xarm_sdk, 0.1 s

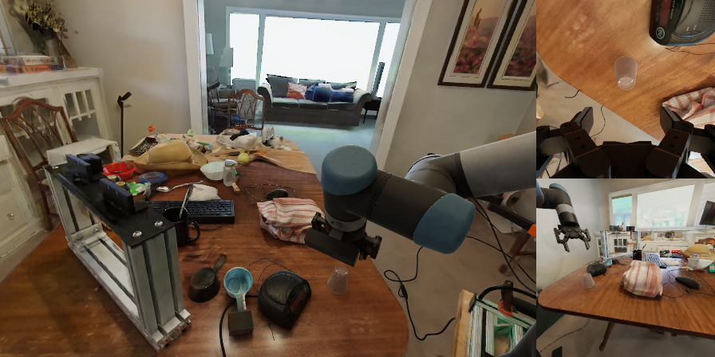R 379 17 176, 5 -51 -86, 99 10 0, 74. Camera 248 503 563, 54 -72 -44, -78 -63 8
arm.set_servo_cartesian([379.5, 17.2, 175.6, 179.8, 30.7, 95.7])
arm.set_gripper_position(737)

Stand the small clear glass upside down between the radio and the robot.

arm.set_servo_cartesian([379.7, 16.9, 181.9, 180.1, 30.0, 95.8])
arm.set_gripper_position(742)
